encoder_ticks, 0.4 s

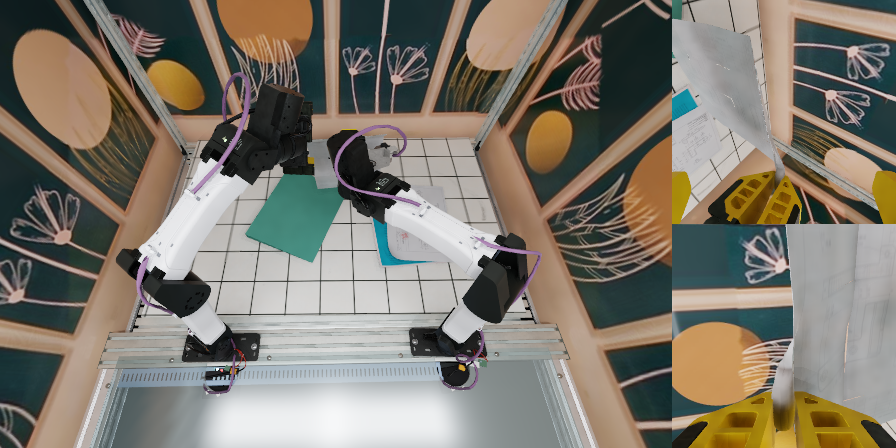R joints 48 96 89 -10 45 101, 422 -43 346, 98 -2 -21, -21 -3 -98, 8. L joints -37 100 122 -57 -12 -111, 389 50 380, 76 -31 -57, 60 -2 80, 93. Camera -106 -2 845, 50 -1 -87, -2 -100 0
2593,3141,3059,1937,2562,3194,8,1627,3190,3434,1394,1906,783,93

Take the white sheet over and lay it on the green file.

2593,3136,3061,1938,2561,3187,0,1643,3230,3417,1454,1920,793,93
